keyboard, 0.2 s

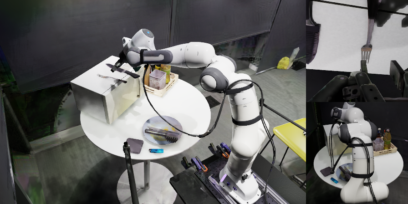R -233 696 1188, -61 76 24, -35 1 -94, 36. Camera 1031, 0 63 78, 100 0 0

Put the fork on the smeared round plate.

> w1
